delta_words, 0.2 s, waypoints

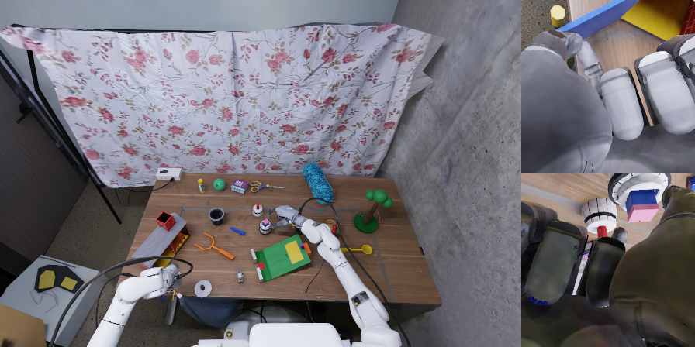R 58 1156 689, -47 88 0, 8 5 -100, 47, tips -62 -140 231, -60 -198 231, -26 -143 131, -7 -150 124, 12 -154 121. L -406 1116 353, -79 62 2, 42 50 75, 0, tips -46 161 219, -48 166 221, -20 146 129, -1 149 124, 18 153 119. Camera 1251, 0 75 66, 100 0 0

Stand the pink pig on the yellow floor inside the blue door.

R left 1 up 4 away 1 tipaway 2 ccw 3 tipright 3 open 1m500500500r500500500 L right 5 up 16 away 5 tipaway 0i500500500
